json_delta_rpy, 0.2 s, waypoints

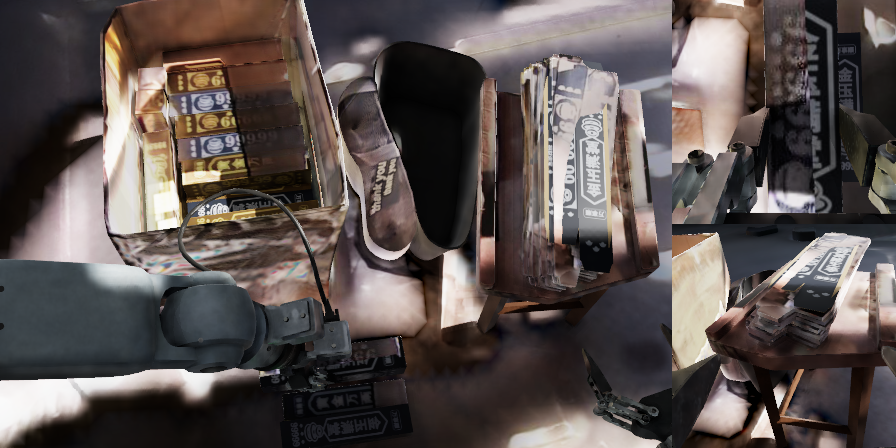R 297 -335 382, 93 24 -26, 25 -97 -2, 101. L 314 8 239, 4 -43 -90, -100 -8 -1, 41. Camera 99 15 1215, 40 -2 -92, -5 -100 0

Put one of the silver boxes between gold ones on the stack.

{"left": {"position": {"x": -12.6, "y": -9.3, "z": -110.5}, "rotation": {"roll": 0.3, "pitch": 0.6, "yaw": 0.1}, "grip": 0.36}}
